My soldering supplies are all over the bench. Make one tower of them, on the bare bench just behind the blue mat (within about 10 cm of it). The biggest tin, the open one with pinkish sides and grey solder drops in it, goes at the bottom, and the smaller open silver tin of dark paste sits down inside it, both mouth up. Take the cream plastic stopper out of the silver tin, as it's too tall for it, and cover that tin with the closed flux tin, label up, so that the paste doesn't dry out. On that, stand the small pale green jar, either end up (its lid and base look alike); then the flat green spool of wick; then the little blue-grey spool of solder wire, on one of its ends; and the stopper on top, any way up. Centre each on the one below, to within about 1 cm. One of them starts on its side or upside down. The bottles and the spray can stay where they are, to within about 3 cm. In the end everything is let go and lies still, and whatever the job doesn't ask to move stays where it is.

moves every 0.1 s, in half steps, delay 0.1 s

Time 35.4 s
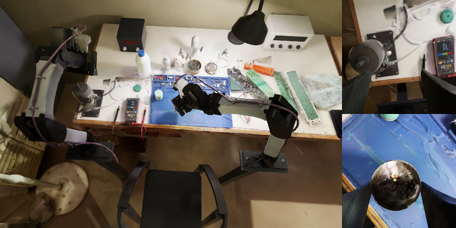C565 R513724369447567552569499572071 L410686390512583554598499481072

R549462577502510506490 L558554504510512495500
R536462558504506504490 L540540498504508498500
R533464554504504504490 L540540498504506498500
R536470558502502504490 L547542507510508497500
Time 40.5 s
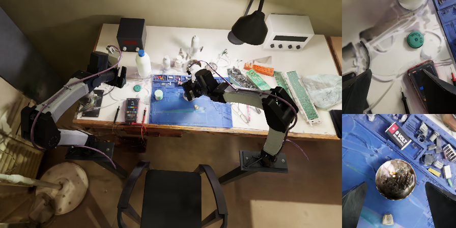C565 R528729393457565563583500556087 L438709397531569565591499458072

R507494490 L502496502
R507494490
R507494490
R507494490
R507494490
R508492492
R504490494
R502494498
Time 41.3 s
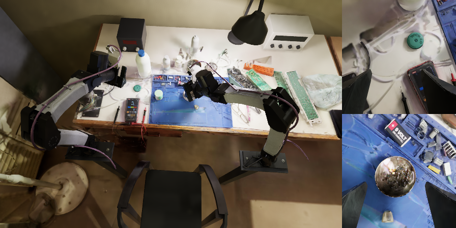C565 R529728392458565563583500556087 L438708397531569566591499458072

hold
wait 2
R498514502
R494526504
R494536506
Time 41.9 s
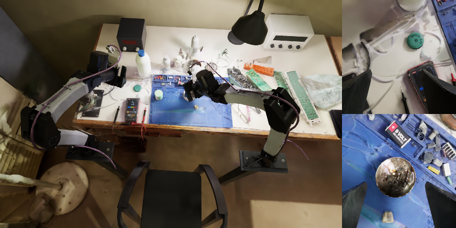C565 R529728392457563564583500556087 L438708397531569566591499458072

R498540502496500496500
R500552500494500492500
R500558500492500492500
R500560500492500492500
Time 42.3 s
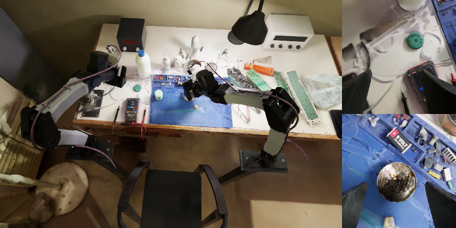C565 R528728393455561565583501556087 L438708397531569566591499458072

R498558500494500494500
R498556500494500494500
R500556498494500492500
R502554498492500492500
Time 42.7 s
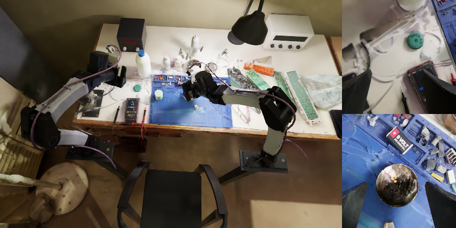C565 R527731394455561565583501556087 L438708397531569566591499458072

R502548498494500492500
R502542498494500494500
R504538498494500494500
R504538496494500494500
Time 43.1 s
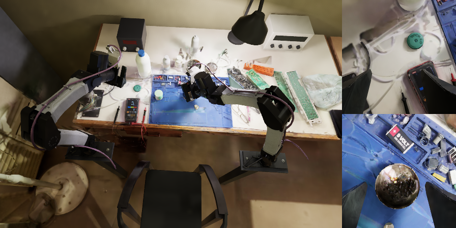C565 R527732394456562565583501556087 L438708397531569566591499458072

R504538496494500494500
R504538496494500494500
R504538496494500492500
R504538496494500492500
R504532498496500494500
R504526498496500496500
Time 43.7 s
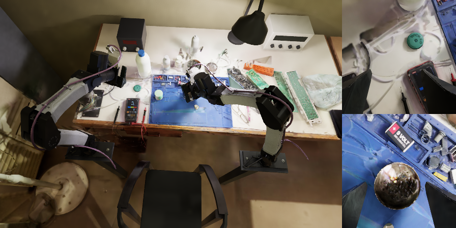C565 R527734394456563564583501556087 L438708397531569566591499458072

R504524498496500496500
R502524498496500496500
R502524498
R502524498
R502524498496500496500
R502524498496500494500
R502524498496500494500
R502524498
R502524500
R502524500
R502518500
R500510500
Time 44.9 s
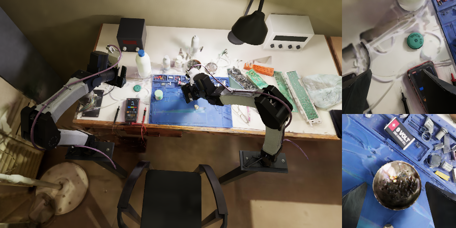C565 R527736393457564564583500555087 L438708397531569566591499458072

R500510500
R500508500
R500508500
R500508500
R500508500
R500508500
R500506502
R500506502
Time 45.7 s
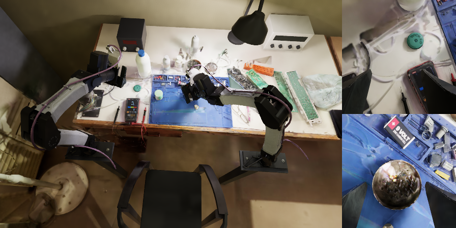C565 R527736393457564564583500555087 L438708397531569566591499458072

R500506502
R500506502
R500506502
R498504502
R498500502
R496496504
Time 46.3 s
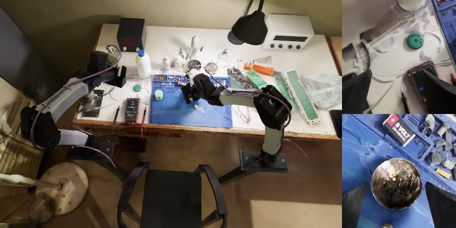C565 R527738393458565563583500555087 L438708397531569566591499458072

R496494504
R496494504
R496494504502500502474
R496494504502500502474
R496494504502500502485
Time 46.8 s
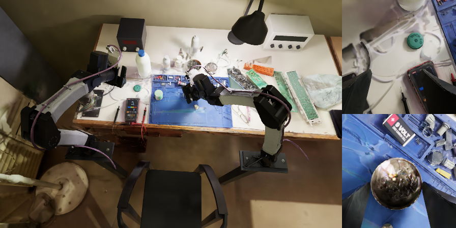C565 R528738393458566563583500555073 L438708397531569566591499458072

R496494504502500502492
R496494504502500502492
R496494504502500502492
R496458502
R498420502
R512386527
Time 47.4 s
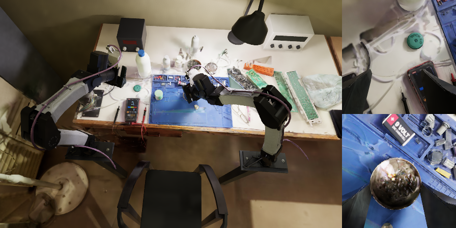C565 R528738393460567562583499555069 L438708397531569566591499458072

R523354553509504509490
R511364553513502515490
R524390567515504515490
R534428566511502509490
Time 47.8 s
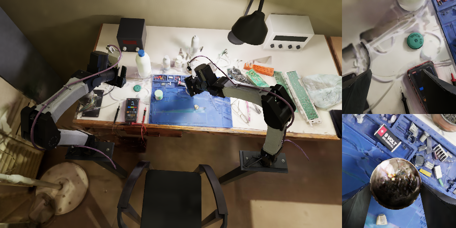C565 R531726398462569562585499553069 L438708397531569566591499458072

R547448575506502506490
R534456560506500506490
R528470562504498504490
R524486565
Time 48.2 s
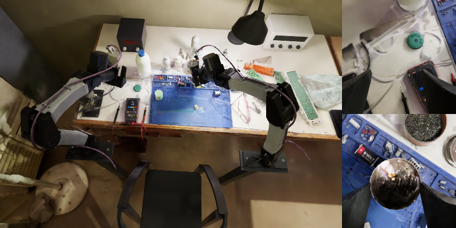C565 R538720408464566566588499548069 L438708397531569566591499458072

R522492567500496502490
R526488563
R513486553
R501484546504494504490
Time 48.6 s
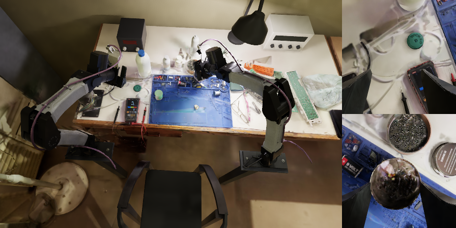C565 R542722417466567566588499547069 L438708397531569566591499458072

R495486542504494504490
R498488536502496502490
R500486532
R502484530
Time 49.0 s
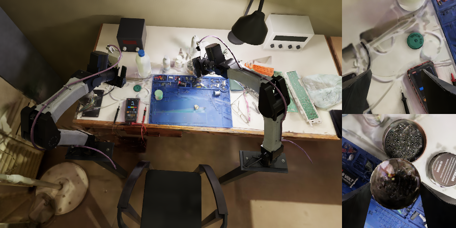C565 R541723422465567566588499548069 L438708397531569566591499458072

R502482530504496504490
R502484528504496504490
R504486528
R503486524
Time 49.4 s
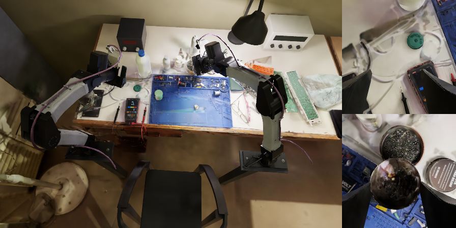C565 R541723426465567566588499548069 L438708397531569566591499458072

R503486518
R503484514
R503482512
R503482512
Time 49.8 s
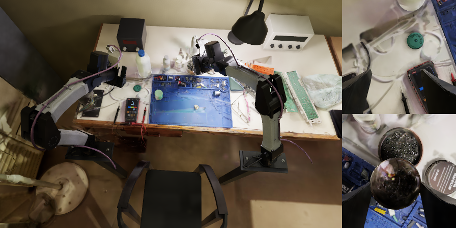C565 R541723427465567566588499548069 L438708397531569566591499458072

R503482510
R503482510
R505486510
R502488508
R502488508
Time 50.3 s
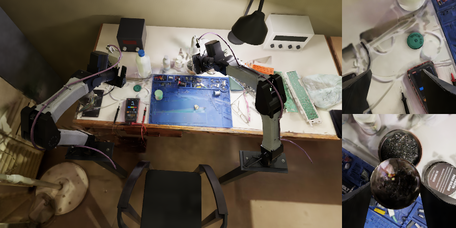C565 R541722427465566566588499548069 L438708397531569566591499458072

R502488508
R502488506
R502490506
R502490506
R502490504
R502490504
R502492504
R502492504
R502492504
R502492504
R502492504
R502492504
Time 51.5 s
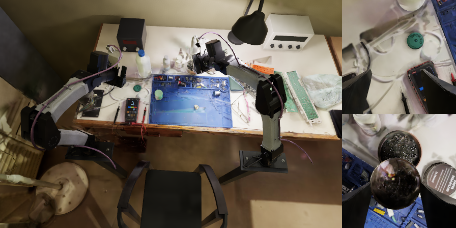C565 R541722428464566566587499549069 L438708397531569566591499458072

R500492504
R498492502
R498494500
hold
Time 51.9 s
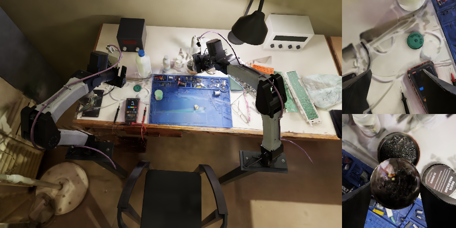C565 R541721428464566566587499549069 L438708397531569566591499458072

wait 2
R493506514
R486512531502500502490
R481522543504500504490
R481534545
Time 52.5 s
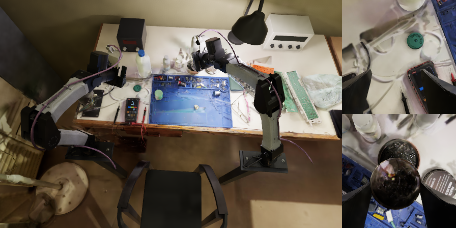C565 R540721431463564567587499549069 L438708397531569566591499458072

R479534547504500502490
R479526547506500504490
R486516531
R493520516502500502490
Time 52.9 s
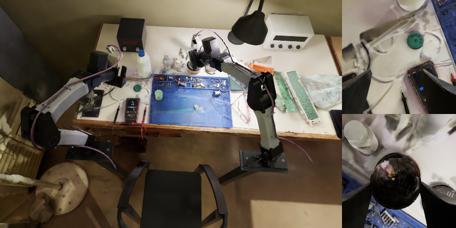C565 R536726438462563568587500549069 L438708397531569566591499458072

R496524508498500500490
R496522506
R500526504498500498490
R500528500496500498490
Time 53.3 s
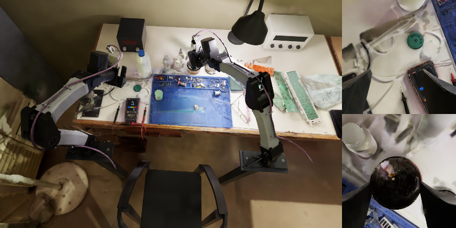C565 R536729440462563568587500549069 L438708397531569566591499458072

R500528500
R500524500
R502524500498502498490
R502526500496502498490
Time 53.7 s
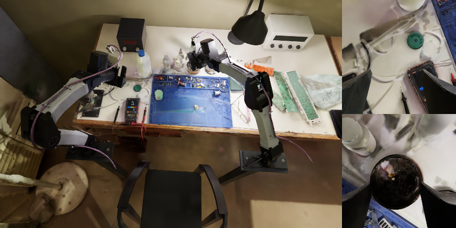C565 R536731440462564567587500549069 L438708397531569566591499458072

R502532500
R502530500
R502522500
R502516500
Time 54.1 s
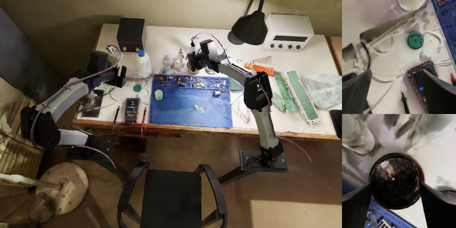C565 R536733439463565566587500549069 L438708397531569566591499458072

R502516500
R502516500
R502516500
R502516500
R502516500
R504516498
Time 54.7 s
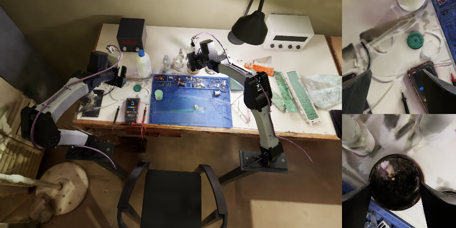C565 R536733440462565567587500549069 L438708397531569566591499458072

R504516498
R504516498
R504516498
R504516498
R504516498
R504506498496502498519
R504498496496502498519
R502496498498500498514
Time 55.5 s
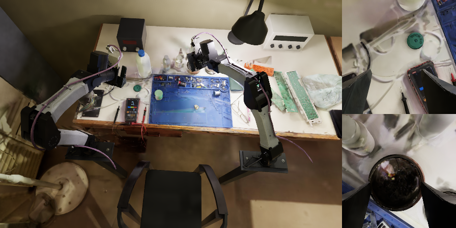C565 R536733440463565566587500549080 L438708397531569566591499458072

R500496498
R498494500
R500494500
R500494500
R500494500
R500494500
R500494500
R500494500
R500494500
R500494500
R498494500
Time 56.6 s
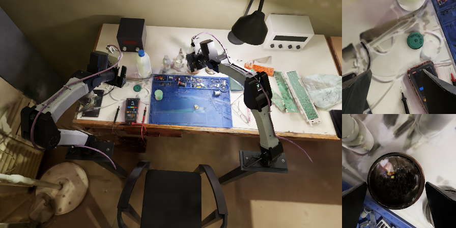C565 R536733440463566566587500549087 L438708397531569566591499458072

R498494500
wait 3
L504508504
L517524513502502500500
L535548522504506500500
